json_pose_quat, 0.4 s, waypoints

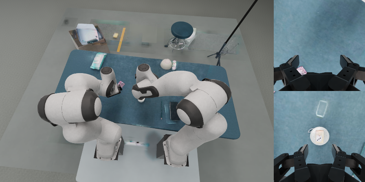R 344 30 130, -1 -1 -100, 18 -98 1, 50. L 324 253 103, 0 0 -100, -47 88 0, 85. Camera -185 33 1168, 46 3 -89, 8 -100 1
{"right": {"position": [0.344, 0.030, 0.130], "rotation": [0.003, 0.996, 0.092, -0.004], "gripper": 0.050}, "left": {"position": [0.324, 0.253, 0.103], "rotation": [0.002, 0.244, -0.970, 0.000], "gripper": 0.085}}

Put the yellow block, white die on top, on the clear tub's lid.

{"right": {"position": [0.347, 0.031, 0.131], "rotation": [0.002, 0.996, 0.092, -0.002]}, "left": {"position": [0.324, 0.253, 0.104]}}
